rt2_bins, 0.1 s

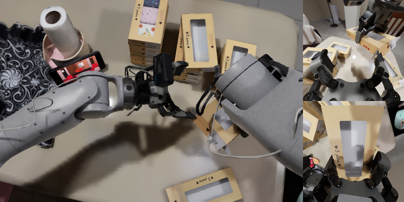R 408 -154 231, 12 -15 -98, -60 -79 5, 109. L 435 -46 235, 30 -94 -13, -95 -31 7, 121. Camera 227 14 884, 24 5 -97, 22 -98 0

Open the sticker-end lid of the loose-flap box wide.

0 128 128 128 128 128 128 33 127 129 128 128 128 128 1
